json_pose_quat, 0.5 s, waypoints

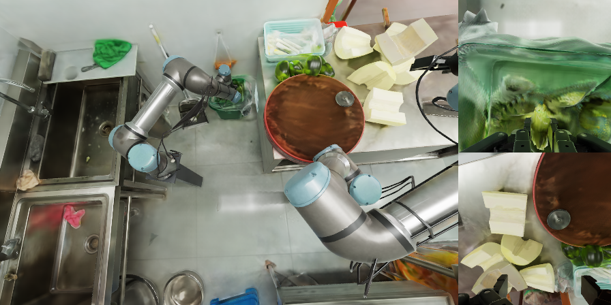R 375 -512 430, 50 -1 -87, 0 100 -1, 87. L 725 226 -375, 12 -3 -99, -20 98 -6, 24. Camera -118 3 980, 24 11 -96, 16 -99 -7
{"right": {"position": [0.375, -0.512, 0.430], "rotation": [0.257, -0.003, 0.966, -0.005], "gripper": 0.087}, "left": {"position": [0.725, 0.226, -0.375], "rotation": [0.057, -0.104, 0.993, -0.023], "gripper": 0.024}}

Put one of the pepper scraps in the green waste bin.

{"left": {"position": [0.725, 0.225, -0.378], "rotation": [0.057, -0.104, 0.993, -0.024], "gripper": 0.058}}
